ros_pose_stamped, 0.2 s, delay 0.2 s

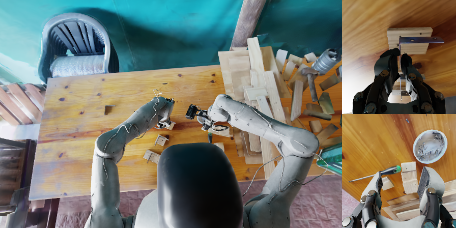R 444 -167 121, 8 16 -98, 89 -46 0, 66. L 488 56 33, 1 -1 -100, -46 -89 0, 2. Camera 79 30 1180, 38 -2 -92, -8 -100 -2
right_pose: {position: {x: 0.4444, y: -0.1674, z: 0.1205}, orientation: {x: -0.850, y: -0.519, z: -0.075, w: 0.047}}
right_gripper: {position: 0.0656}
left_pose: {position: {x: 0.4881, y: 0.0562, z: 0.0331}, orientation: {x: 0.971, y: -0.238, z: 0.005, w: 0.002}}
left_gripper: {position: 0.0018}

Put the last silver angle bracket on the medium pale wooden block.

right_pose: {position: {x: 0.4444, y: -0.1673, z: 0.1207}, orientation: {x: -0.850, y: -0.519, z: -0.075, w: 0.047}}
right_gripper: {position: 0.0659}
left_pose: {position: {x: 0.4869, y: 0.0561, z: 0.0269}, orientation: {x: 0.971, y: -0.239, z: 0.004, w: 0.002}}
left_gripper: {position: 0.0000}
